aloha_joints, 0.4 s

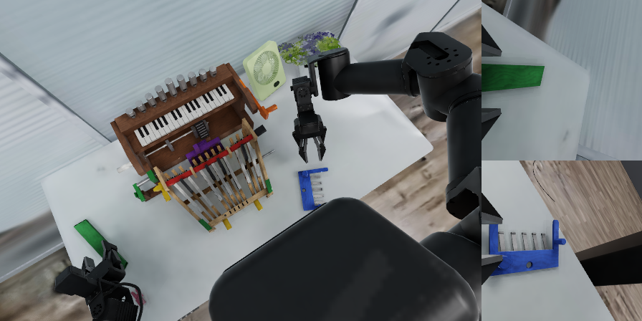R joints -71 -51 114 -72 -23 -42 89, 267 -293 93, -72 14 -68, 44 85 -28, 33. L joints 39 51 -5 -118 58 1 36, 356 383 66, 82 18 -55, 25 -97 6, 55. Camera 163 28 848, 26 -16 -95, -52 -85 0
[0.683, 0.897, -0.095, -2.054, 1.020, 0.013, 0.625, 0.52, -1.241, -0.892, 1.987, -1.249, -0.408, -0.731, 1.562, 0.31]

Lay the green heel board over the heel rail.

[0.613, 0.823, -0.169, -1.997, 0.895, -0.020, 0.685, 0.53, -1.241, -0.892, 1.987, -1.249, -0.408, -0.731, 1.562, 0.32]
